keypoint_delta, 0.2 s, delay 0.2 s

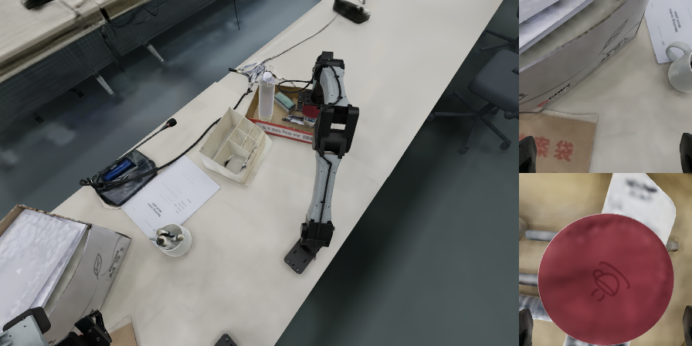R 228 760 657, 1 98 18, 100 1 -9, 97. L -342 536 -75, -36 81 46, 78 0 62, 92. Camera 830, 1 90 44, 100 -1 0

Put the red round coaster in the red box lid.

R499454483496495517505496517 L500500500504500503496500497
